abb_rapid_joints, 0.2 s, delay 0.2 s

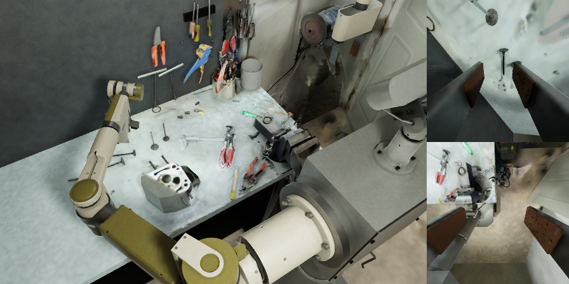R joints 27 38 -102 -67 -108 -125, 425 -380 418, -3 1 -100, -2 -100 -1, 84. L joints 8 66 -56 -79 72 83, 713 346 142, 23 -1 -97, -87 45 -21, 40. Camera -121 442 1069, 54 -31 -78, -50 -86 0
T_ROB_R: MoveAbsJ [26.7,38.4,-101.6,-67.2,-107.5,-125.3], vmax, fine, tool0;
T_ROB_R: g_MoveTo 84.0;
T_ROB_L: MoveAbsJ [7.6,66.1,-56.0,-78.5,72.0,83.2], vmax, fine, tool0;
T_ROB_L: g_MoveTo 40.2;

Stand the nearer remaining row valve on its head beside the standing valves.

T_ROB_L: MoveAbsJ [12.8,69.8,-41.7,-85.4,66.5,91.9], vmax, fine, tool0;
T_ROB_L: g_MoveTo 45.6;
